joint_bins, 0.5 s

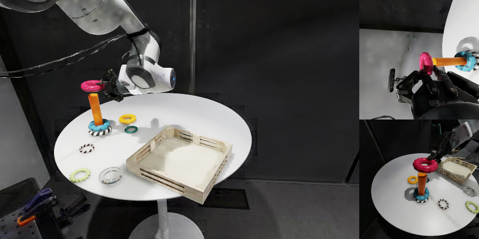R joints 0 40 13 -99 66 95 133, 526 355 230, -39 90 -21, 8 -20 -98, 29. Camera 184 -484 528, 61 64 -48, 72 -69 -1

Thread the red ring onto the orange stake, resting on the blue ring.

130 129 129 128 129 129 128 0
